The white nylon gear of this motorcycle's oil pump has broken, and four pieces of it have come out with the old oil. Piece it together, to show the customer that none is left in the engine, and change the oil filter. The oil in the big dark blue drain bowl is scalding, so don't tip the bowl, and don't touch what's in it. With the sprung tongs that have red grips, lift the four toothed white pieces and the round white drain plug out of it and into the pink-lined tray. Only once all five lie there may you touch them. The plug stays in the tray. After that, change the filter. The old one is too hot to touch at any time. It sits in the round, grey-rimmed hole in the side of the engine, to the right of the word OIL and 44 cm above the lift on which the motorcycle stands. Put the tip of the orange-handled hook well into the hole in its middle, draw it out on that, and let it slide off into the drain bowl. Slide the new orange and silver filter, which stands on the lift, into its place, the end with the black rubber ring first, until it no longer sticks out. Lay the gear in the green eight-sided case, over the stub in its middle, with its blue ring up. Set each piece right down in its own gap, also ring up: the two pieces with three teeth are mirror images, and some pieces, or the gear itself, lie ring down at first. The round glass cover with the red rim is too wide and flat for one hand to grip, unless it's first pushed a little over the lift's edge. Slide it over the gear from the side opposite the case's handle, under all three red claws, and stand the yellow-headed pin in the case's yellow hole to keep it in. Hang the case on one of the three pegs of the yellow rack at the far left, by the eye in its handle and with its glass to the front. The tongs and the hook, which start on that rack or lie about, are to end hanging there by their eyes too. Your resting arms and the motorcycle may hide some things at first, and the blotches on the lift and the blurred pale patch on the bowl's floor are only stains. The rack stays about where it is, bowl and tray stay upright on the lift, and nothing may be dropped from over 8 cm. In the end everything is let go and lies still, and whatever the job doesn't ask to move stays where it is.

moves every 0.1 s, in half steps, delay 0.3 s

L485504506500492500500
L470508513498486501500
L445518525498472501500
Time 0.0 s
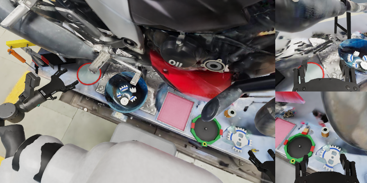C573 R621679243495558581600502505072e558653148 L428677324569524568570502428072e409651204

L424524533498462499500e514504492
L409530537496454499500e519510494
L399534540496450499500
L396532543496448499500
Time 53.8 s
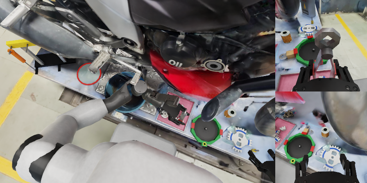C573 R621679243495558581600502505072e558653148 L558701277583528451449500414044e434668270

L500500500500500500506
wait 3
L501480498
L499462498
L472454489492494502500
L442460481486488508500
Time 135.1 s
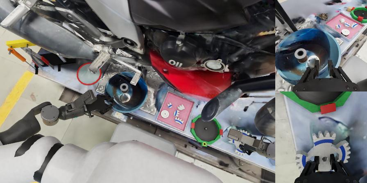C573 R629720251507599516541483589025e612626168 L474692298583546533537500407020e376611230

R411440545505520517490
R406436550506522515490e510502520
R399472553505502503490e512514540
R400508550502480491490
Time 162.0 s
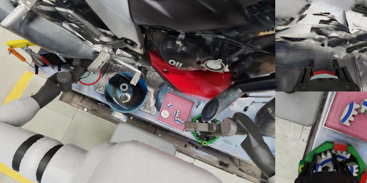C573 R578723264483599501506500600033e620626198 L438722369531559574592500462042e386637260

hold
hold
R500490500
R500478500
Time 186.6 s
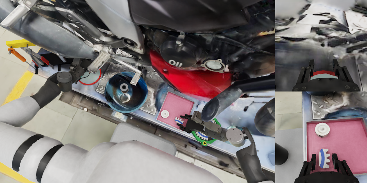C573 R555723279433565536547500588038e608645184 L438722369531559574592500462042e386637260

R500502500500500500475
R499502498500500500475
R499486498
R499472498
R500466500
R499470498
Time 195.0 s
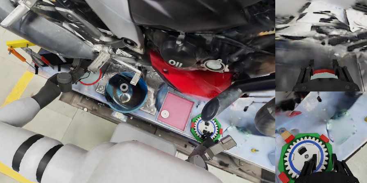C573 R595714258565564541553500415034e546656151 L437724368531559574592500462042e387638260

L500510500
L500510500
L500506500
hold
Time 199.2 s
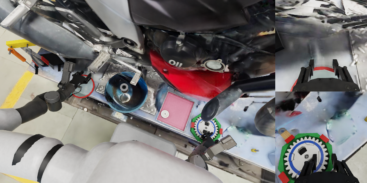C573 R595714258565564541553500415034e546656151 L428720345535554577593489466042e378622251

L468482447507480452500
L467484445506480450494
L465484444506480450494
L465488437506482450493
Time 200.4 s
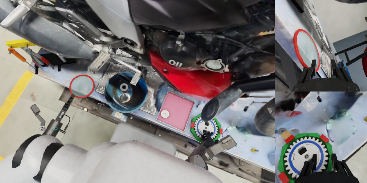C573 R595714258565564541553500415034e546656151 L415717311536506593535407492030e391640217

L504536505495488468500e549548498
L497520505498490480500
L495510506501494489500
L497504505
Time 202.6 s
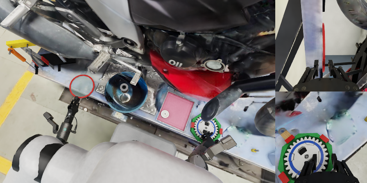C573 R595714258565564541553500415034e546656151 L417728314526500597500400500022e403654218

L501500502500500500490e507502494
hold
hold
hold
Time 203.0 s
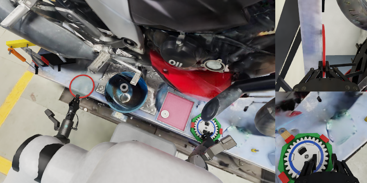C573 R595714258565564541553500415034e546656151 L418728317527500596500400500005e404656219

L500492500
L500484500
L500482500
L498484501
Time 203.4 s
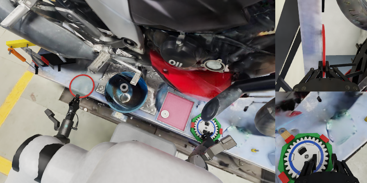C573 R595714258565564541553500415034e546656151 L418728318526500597500400500005e404655218

L498490501
L500496500
hold
hold
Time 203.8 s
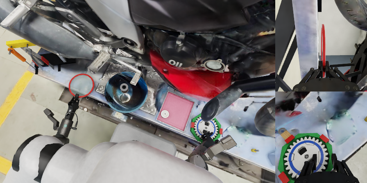C573 R595714258565564541553500415034e546656151 L418725317526500597500400500005e403654216

R493500498503498503500 L506480498498506501496
R487502498509498508500 L511462495498512501496
R477504494517496514500 L521428488499524502496
R471506492522494519500 L534408482497532505496
R465506487525492522500 L551400475497536505496
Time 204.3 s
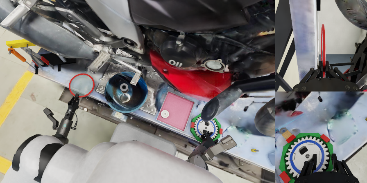C573 R594714258563564543554503416034e547655150 L419723317529501596500400500005e401651216

R463504488526492524500 L564406469497538503496e451410489
R463504486527492528500 L580422460495538504496e464422492
R463502486529490529500 L586434458497536505496
R465498481529490527500 L599456452497534503496
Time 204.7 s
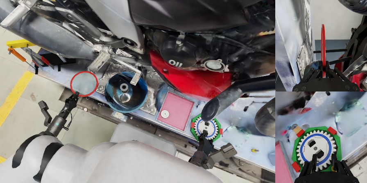C573 R586715258550564559556529422034e548646142 L429703313552504585503400502005e389634213

R467500479525490528500 L603472453497530503496
R467498480524488531500 L609486452497526503496
R470494482525488530500 L609492452496526501496
R472492481524488531500 L610496449496526501496
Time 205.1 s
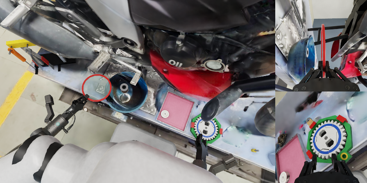C573 R578714256531557576552557436034e551637136 L448694304570508571508400503005e384624214

R472492481522488533500 L609496453498524501496e504520505
R472492481522486533495 L611494453498524501496e507526504
R472494481522486531495 L610494455498524501496
R472496483520486532500 L611492453498524501496
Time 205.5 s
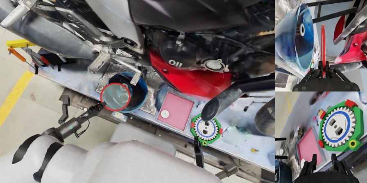C573 R571710255511546588540579454034e556631133 L470694294581511557511401504005e384625216

R471496486520484534500 L611494453498524499496
R471498488522484533500 L611492453498524499496
R471500488520484534500 L610492455498524501496
R469504488518484534500 L612492455498526501496
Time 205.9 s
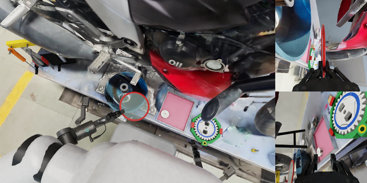C573 R565708252493533594525592470030e561630133 L489694285589514544514401504005e385630217

R469504488520484534500 L612496455498528501496
R470506490518486532500 L605512467498538501496
R472506491515486529500 L596524478496546501496
R477504494513488523500 L574536495499544502496
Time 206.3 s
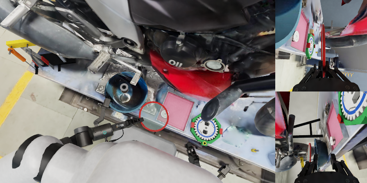C573 R558706250474511596501599489030e566636138 L513695274595517524517402504005e391643223

R482506495512490519500 L563534500499540502496
R486506496508494512500 L541526505499526502496
R491506496505496509500 L527514507501516502496
R495502497 L513508500500508500496
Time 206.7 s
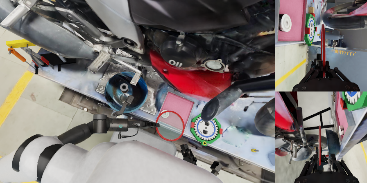C573 R553706249465495594484599499030e569643142 L529701270598520493520402501005e399656235

R498502499 L504502501
hold
hold
hold
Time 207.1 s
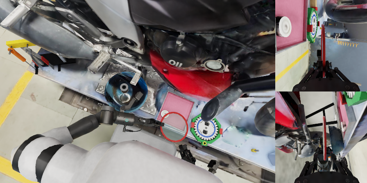C573 R552706249464492593480598501030e569646144 L532703271597520486520402499005e404660241

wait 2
R498504513500500500494
R496504528499500498494
R495502539499500498494
R493496540
R491494534
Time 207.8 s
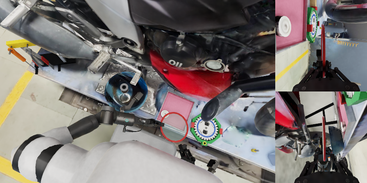C573 R552707251464493593480598500025e569647145 L532703271597520486520402500005e404660241

R491494528
R496496514502500501478
R500496506502500501478
R501500502500500500489
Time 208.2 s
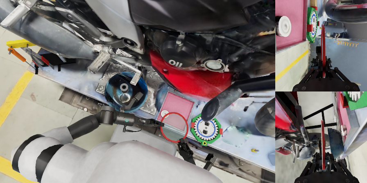C573 R550707257464493593481598500022e568649147 L532703271597520486520402500005e404660241

hold
hold
hold
hold
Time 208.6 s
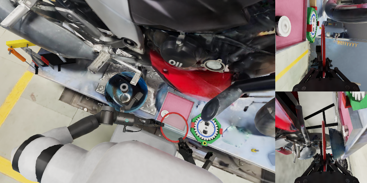C573 R550707258464492593480598501005e568650148 L532703271597520486520402500005e404660241

hold
hold
hold
L500500500500500500515
L500500500500500500515
L500500500500500500512
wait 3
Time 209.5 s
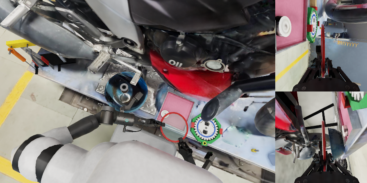C573 R550707258464492593480598500005e568650148 L532703271597520486520402500017e404660241

hold
L482496503
L464492506
L460492507
L464492504
L480496502
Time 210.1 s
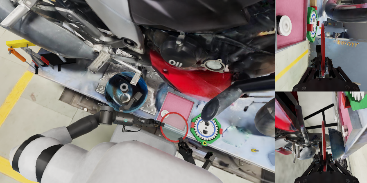C573 R550707258464492593480598501005e568650148 L529702271597520486520402500018e402659241

L492498502
L500498500
hold
hold
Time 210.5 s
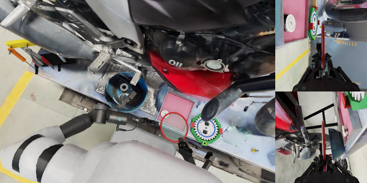C573 R550707258464492593480598501005e567650147 L524702272597520486520402500018e398656241

hold
R514502492499506498496
R528502483498510494496
R551506468498520492496
R567506458497526490496
R577510450494528487496
R580510447494530487496
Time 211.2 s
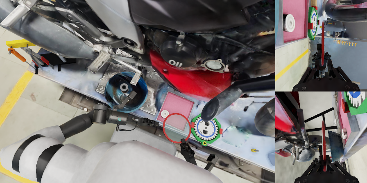C573 R556707255471493595484599502005e566647145 L524702272597520486520402500018e398656241

R582516451494530487496
R583526455494530487496
R573542472495524491496
R561556486496520493496
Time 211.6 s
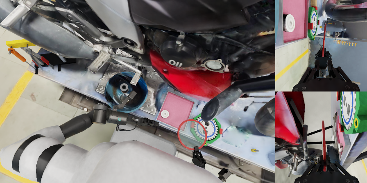C573 R570708247488497599492600502005e563644142 L524702272597520486520402500018e398656241

R543546498498514494496
R529532500499508496496
R513516500
R504508499
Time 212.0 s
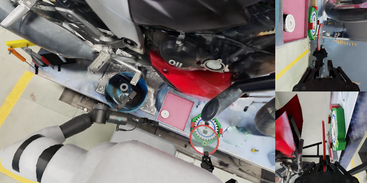C573 R584716242505500600499600501005e560647143 L524702272597520486520402500018e398656241

hold
hold
hold
hold
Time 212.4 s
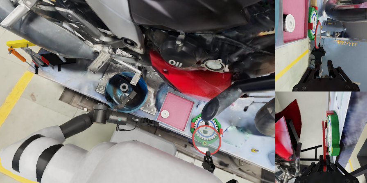C573 R586718242507500600500600500005e560649145 L524702272597520486520402500018e398656241

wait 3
R499504502
R501506504
R501506504
R501506502
R501508502
R501508502
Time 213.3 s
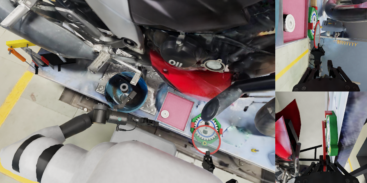C573 R586719243507500600500600500005e560650146 L524702272597520486520402500018e398656241

R501508502
R500506500
R500506500
R498508501
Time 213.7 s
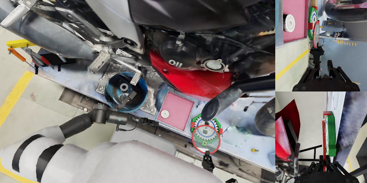C573 R586721243507500600500600500005e560651147 L524702272597520486520402500018e398656241

R498510501
R500506500
R500506500
R500506500
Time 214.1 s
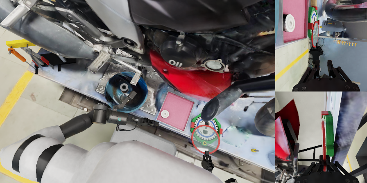C573 R586722243507500600500600500005e560652148 L524702272597520486520402500018e398656241

R500508500
R500508500
R499506498
R500500500
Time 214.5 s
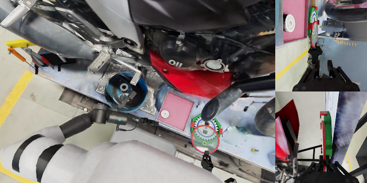C573 R586723243507499600500600501005e560653149 L524702272597520486520402500018e398656241

R500500500500500500496
hold
hold
hold
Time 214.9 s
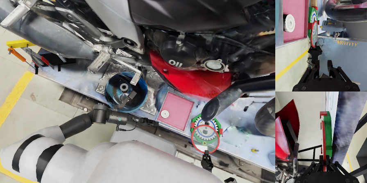C573 R586723243507499600500600501005e560653149 L524702272597520486520402500018e398656241

hold
R500500500500500500515
R500500500500500500515
R500500500500500500512
hold
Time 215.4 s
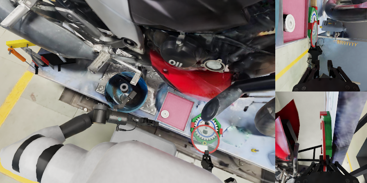C573 R586723243507499600500600501006e560653149 L524702272597520486520402500018e398656241

hold
hold
hold
R499502482
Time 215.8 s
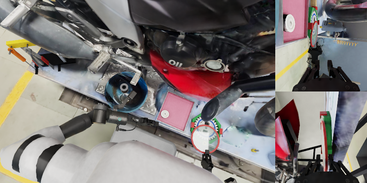C573 R586723243507499600500600501018e560653149 L524702272597520486520402500018e398656241

R498502465
R498504459
R499504463
R500502479
R500502492
hold
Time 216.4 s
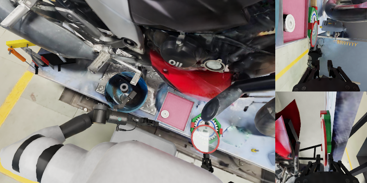C573 R586723237507498600500600502018e560652148 L524702272597520486520402500018e398656241

hold
R500498494498500492500
R500496492497502484500
R498490486495502470505
R495488483492504459505
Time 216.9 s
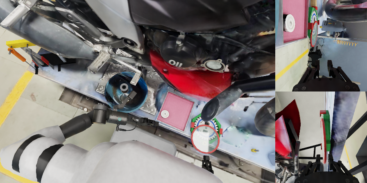C573 R585723236507499600502600501018e560651147 L524701272597520486520402500018e398656241

R494488481492506452508
R493486483494506450505
R496488487491504448507
R497492488491504448505
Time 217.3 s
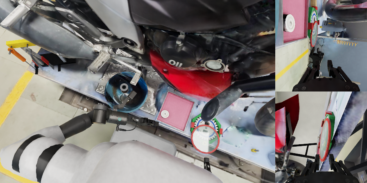C573 R585722233508501600525597497023e558649145 L524701272597520486520402500018e398656241

R498494494493506448507
R498498499493506448505
R499500502493506448507
R500502506493506448505
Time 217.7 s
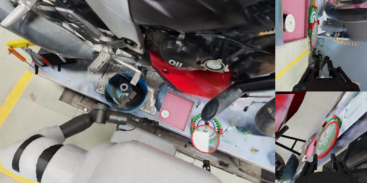C573 R583720231513503599563577490032e552647142 L524701272597520486520402500018e398656241

R501506510493506448507
R502508514493506446505
R502510514491506448506
R502510514492506450500
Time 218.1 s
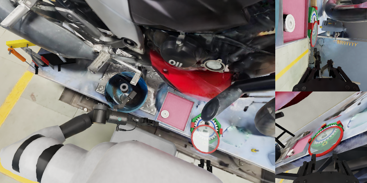C573 R582720232517502599587546484040e548648144 L524701272597520486520402500018e398656241

R503508512494506458505e458524529
R505506511496506464500e455524532
R510502505497506476500
R509500502500504487500
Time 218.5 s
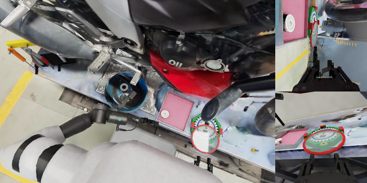C573 R581723235520502598597512480047e543651147 L524701272597520486520402500018e398656241

R504500501
hold
hold
hold
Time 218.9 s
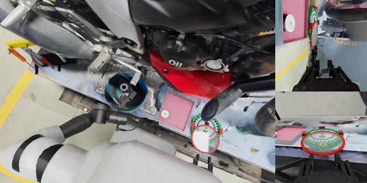C573 R582723236522500598598500478049e539654150 L524701272597520486520402500018e398656241

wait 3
R502500508
R500500515
R502498520
R505496524
R507496525
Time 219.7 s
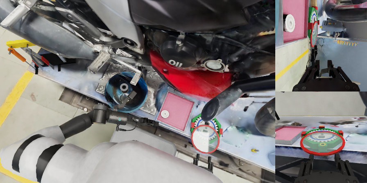C573 R582723237522500597597500478049e538654151 L524701272597520486520402500018e398656241

R505498524
R505496524
R507494523
R507490523
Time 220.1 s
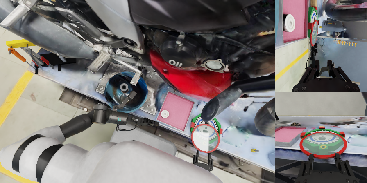C573 R583723241522500597597500478049e538655153 L524701272597520486520402500018e398656241

R507488523
R507488523
R506488521e510498493
R504490522e515498494
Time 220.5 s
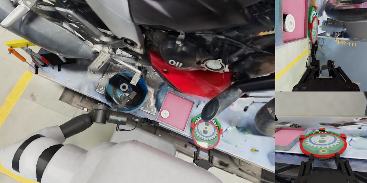C573 R584722245522500597597500478049e537656154 L524701272597520486520402500018e398656241

R498494523
R500496521
R504496522
R504496522
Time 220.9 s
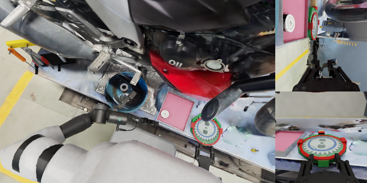C573 R585721249523500597597500477049e538656154 L524701272597520486520402500018e398656241

R503498524
R503498516e513500496
R500498506e512498492
R496498501
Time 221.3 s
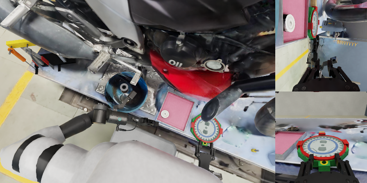C573 R586721253523500597597500477049e539657155 L524701272597520486520402500018e398656241

R496498499
hold
hold
hold
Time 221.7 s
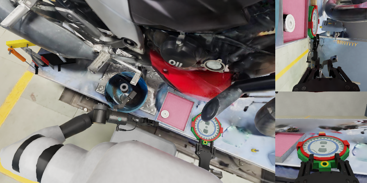C573 R586720254523500597597500477049e541657153 L524701272597520486520402500018e398656241

R497488484
R497476468498500501500
R539478462490500501500
R585484465484498503500
R616484470480498502492
R621488471478496502492
R623488472480496502489
